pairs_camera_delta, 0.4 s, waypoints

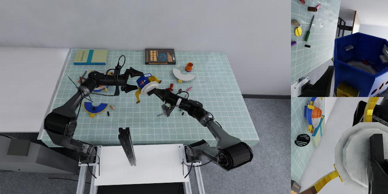R 55 -28 809, -84 -41 35, -18 -40 -90, 10. L -40 -85 822, 92 1 39, 31 -61 -73, 98. Camera 968, 2 -52 -85

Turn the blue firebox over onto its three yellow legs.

R: position x=-2 y=-4 z=-2 rotation rx=-0.9 ry=-1.6 rz=+1.0 grip=-10 | L: position x=-1 y=+1 z=+4 rotation rx=-0.4 ry=-1.2 rz=-0.1 grip=+1
